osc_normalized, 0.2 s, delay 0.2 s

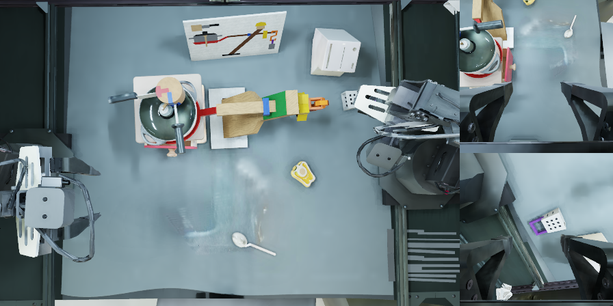R 122 -329 145, 10 -15 -98, 35 93 -11, 57. L -39 220 285, -1 -58 -82, -100 0 1, 60. Camera 0 2 848, 5 -1 -100, -1 -100 1

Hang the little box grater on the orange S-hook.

[0.028, -0.009, 0.016, 0.032, 0.027, -0.018, -0.89, 0.000, 0.000, 0.000, 0.000, 0.000, 0.000, -1.00]
